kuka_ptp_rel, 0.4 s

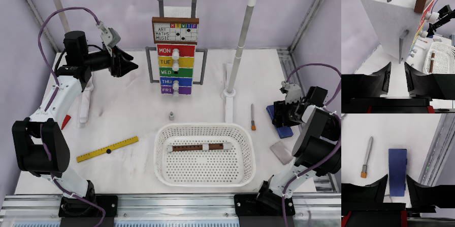R joints -29 96 49 -13 -24 -35, 332 -434 31, 60 13 -79, 21 -98 0, 56. L joints -3 93 77 -5 58 18, 433 145 282, 46 -87 -20, -89 -47 0, 38. Camera -175 0 944, 51 2 -86, 0 -100 -2

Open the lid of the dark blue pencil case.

R: GRIP(16.4)
